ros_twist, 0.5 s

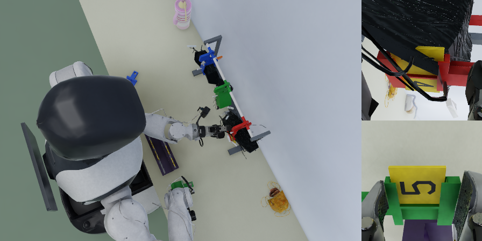R 181 -251 53, 4 5 -100, -99 14 -4, 61. L 509 -72 140, 94 -32 -14, 13 -4 99, 81. Camera 193 -221 1330, 11 23 -97, 92 -40 1

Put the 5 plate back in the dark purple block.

right_twist: {linear: {x: 0.089, y: 0.044, z: 0.067}, angular: {x: 0.23, y: -0.26, z: 0.00}}
right_gripper: {position: 0.019}
left_twist: {linear: {x: -0.038, y: 0.014, z: -0.002}, angular: {x: 0.00, y: 0.00, z: 0.00}}
left_gripper: {position: 0.082}
